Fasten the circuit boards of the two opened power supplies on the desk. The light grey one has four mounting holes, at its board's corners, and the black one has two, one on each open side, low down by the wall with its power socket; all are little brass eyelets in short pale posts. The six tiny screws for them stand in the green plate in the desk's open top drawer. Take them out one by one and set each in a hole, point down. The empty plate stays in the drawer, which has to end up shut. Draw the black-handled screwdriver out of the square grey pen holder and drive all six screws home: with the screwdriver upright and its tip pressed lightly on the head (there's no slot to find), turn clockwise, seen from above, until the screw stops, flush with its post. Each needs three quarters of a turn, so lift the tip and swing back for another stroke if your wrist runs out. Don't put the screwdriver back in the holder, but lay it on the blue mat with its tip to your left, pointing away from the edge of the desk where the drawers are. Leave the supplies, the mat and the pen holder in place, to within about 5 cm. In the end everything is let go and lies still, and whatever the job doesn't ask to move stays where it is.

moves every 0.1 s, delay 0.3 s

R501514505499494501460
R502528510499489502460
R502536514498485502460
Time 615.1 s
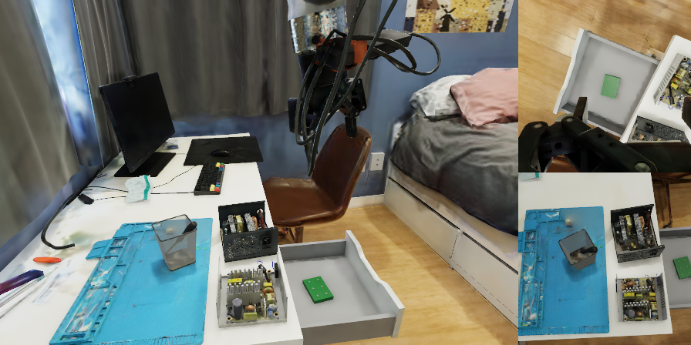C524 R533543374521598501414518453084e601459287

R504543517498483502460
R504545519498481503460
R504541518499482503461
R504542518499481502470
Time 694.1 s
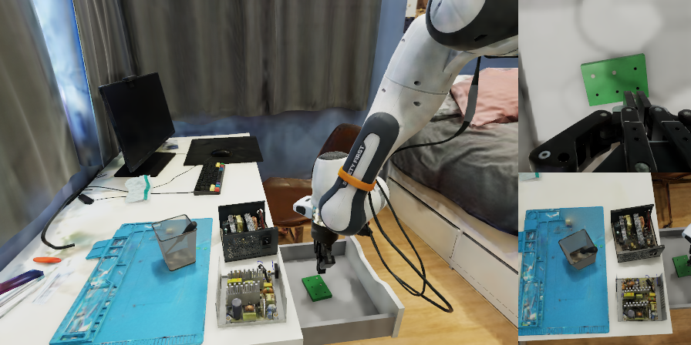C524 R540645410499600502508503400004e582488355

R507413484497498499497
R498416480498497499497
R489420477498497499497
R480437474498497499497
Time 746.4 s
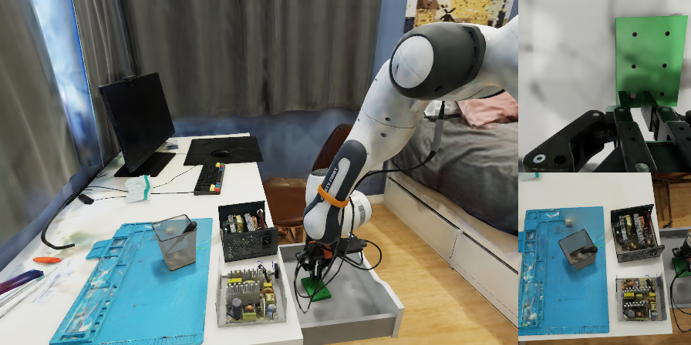C524 R539664422500600499402500478013e575506365

R500501498
R500501498
R500501498
R500501498
R500501498
R500501498
R500501498
R500501498
R500501498
R500501498
R500501498
R500501498
R500500498
R501499497
R501496496
R501493496
R501482496
R501471497
R501449498
R502429500
R505413500
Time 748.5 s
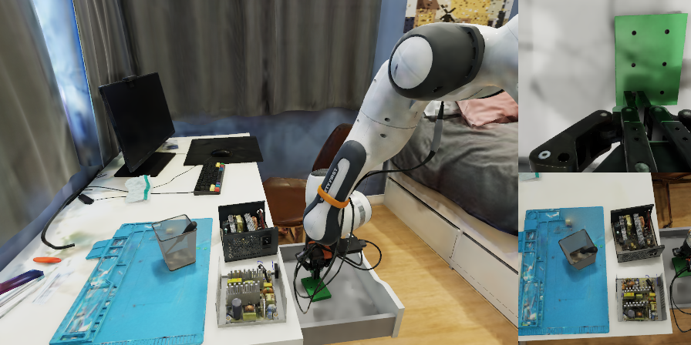C524 R539663422500600500402500478004e575505365

R507428497
R509427494
R509427492
R508421492
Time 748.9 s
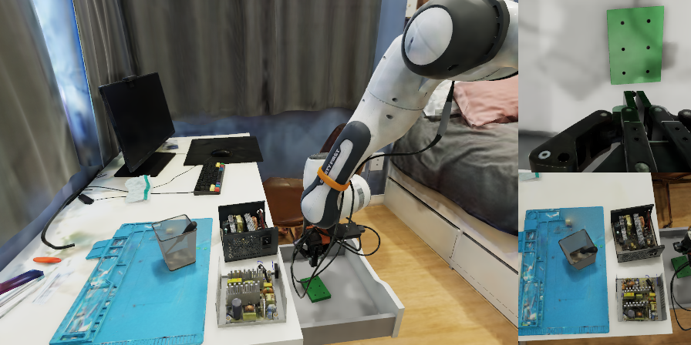C524 R537650424500600501402500478004e577497360

R507415492
R506411492
R501411491
R495413491
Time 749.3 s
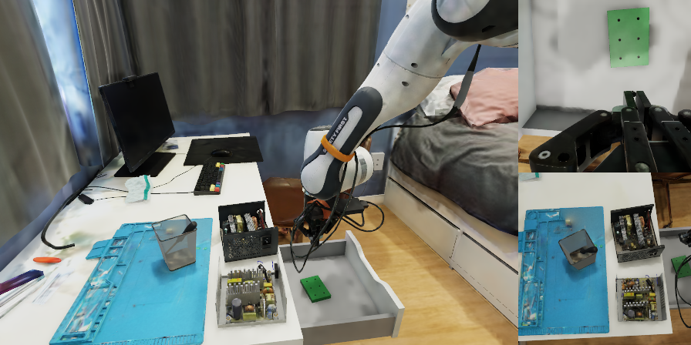C524 R537632424500600501402500479004e582485352

R480423492
R467433495
R457455499
R453475501
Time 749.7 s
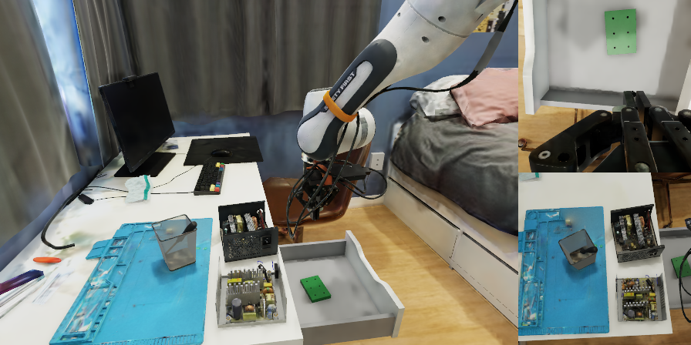C524 R535609424501600501402501479004e585475342

R455489502
R466496503498503500497
R477505505498503500497
R486510506
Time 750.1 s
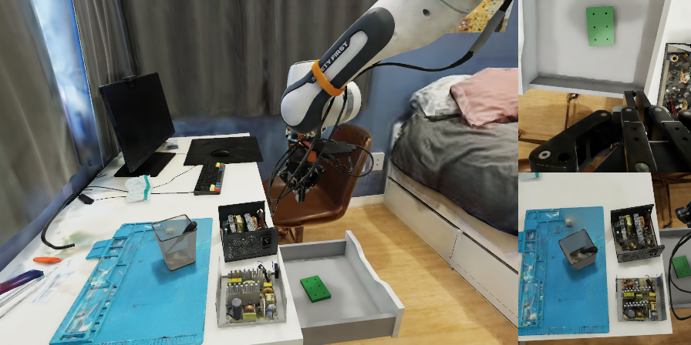C524 R524596424500600501403500476004e584472338

R490511505
R492510505
R491506506
R491503507
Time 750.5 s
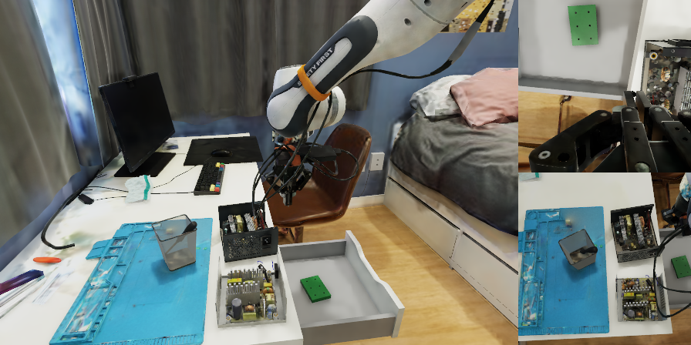C524 R516600423499600499403499477004e581476341

R492501507
R492501507
R493501507
R493500507
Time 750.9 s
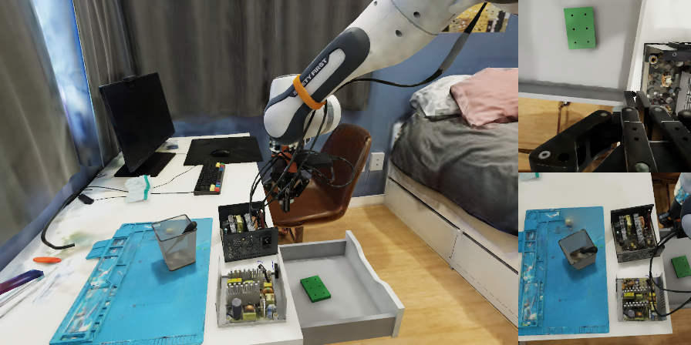C524 R515604423500600497403500478004e579478344

R495498507
R496495507
R497493507503501500497
R497492507503501500497
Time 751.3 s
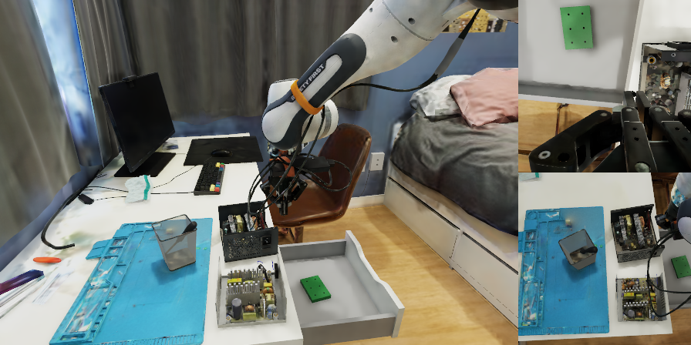C524 R514606423500600497403500478004e578479345

R497492507
R498493505
R500494503
R501496501
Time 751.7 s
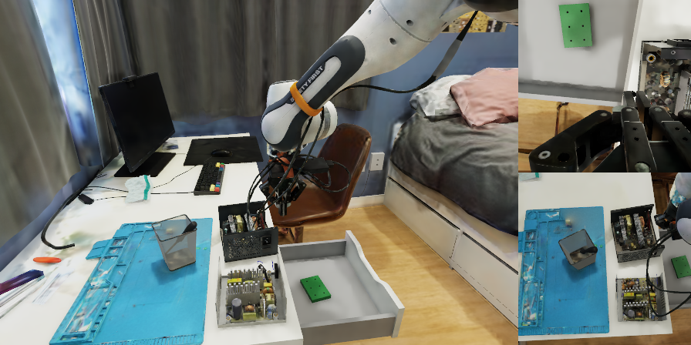C524 R513607424500600498403500478004e578480345

R502497500
R502498499
R501498499
R501498498
